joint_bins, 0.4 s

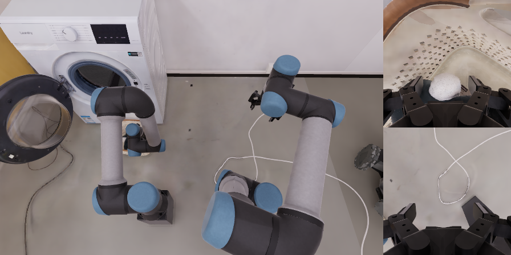R joints -203 -117 115 -90 -90 18, 334 -246 620, 2 -1 -100, -66 -75 0, 85. L joints -177 -26 123 -209 -89 65, 508 415 78, 37 3 -93, -81 -48 -34, 68. Camera -153 42 1373, 48 2 -87, 1 -100 -1

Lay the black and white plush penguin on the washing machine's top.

128 128 128 128 128 128 255 128 128 128 128 128 128 84
